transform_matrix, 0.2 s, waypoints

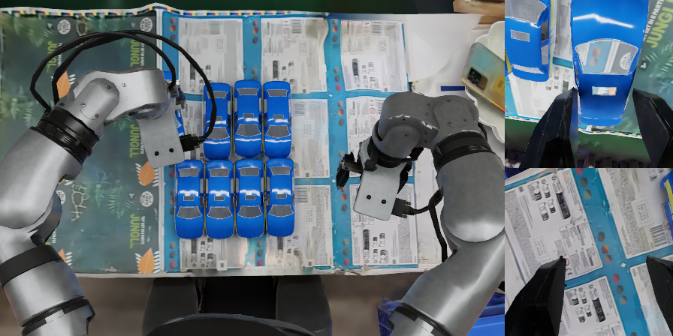R 221 -186 87, -41 10 -91, 27 96 -2, 59. L 344 113 92, 16 -1 -99, -22 97 -4, 41. Camera 150 3 865, 13 -3 -99, 1 -100 3
right matrix: -0.869 0.274 -0.411 0.221 0.258 0.961 0.096 -0.186 0.422 -0.022 -0.906 0.087; gripper: 0.059
left matrix: -0.961 -0.225 0.161 0.344 -0.229 0.973 -0.006 0.113 -0.155 -0.042 -0.987 0.092; gripper: 0.041

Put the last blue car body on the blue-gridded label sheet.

right matrix: -0.870 0.286 -0.403 0.223 0.263 0.958 0.111 -0.189 0.418 -0.009 -0.909 0.089; gripper: 0.060
left matrix: -0.971 -0.170 0.167 0.346 -0.178 0.983 -0.033 0.104 -0.159 -0.062 -0.985 0.096; gripper: 0.034
